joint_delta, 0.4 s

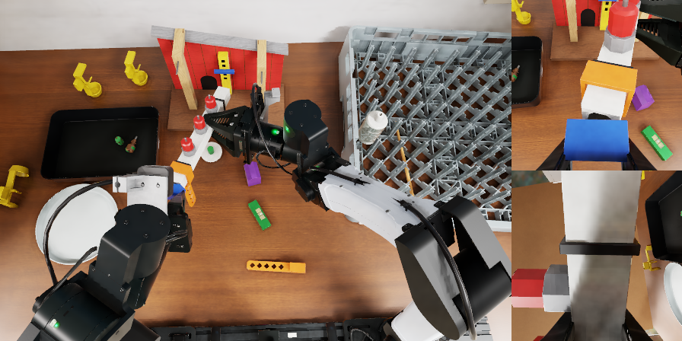R joints 31 105 59 40 -38 96, 385 100 230, 36 93 -8, -19 -1 -98, 24. L joints -33 44 50 -45 -20 -22, 237 157 254, 79 -13 -60, -10 -99 8, 31. Camera 70 27 792, 36 -1 -93, -4 -100 0

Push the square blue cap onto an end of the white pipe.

R500500500500500504488 L505502510499494505488
